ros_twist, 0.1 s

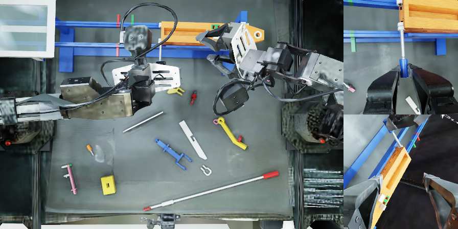R 166 -90 280, 31 73 -61, 45 45 77, 60. L 141 19 204, 49 -24 -84, -3 -97 26, 11. Camera 10 -13 839, 2 0 -100, 0 -100 0

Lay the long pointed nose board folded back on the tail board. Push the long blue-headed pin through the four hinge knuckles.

right_twist: {linear: {x: 0.000, y: 0.000, z: 0.000}, angular: {x: 0.00, y: 0.00, z: 0.00}}
right_gripper: {position: 0.061}
left_twist: {linear: {x: -0.003, y: -0.003, z: -0.001}, angular: {x: 0.00, y: 0.00, z: 0.00}}
left_gripper: {position: 0.000}
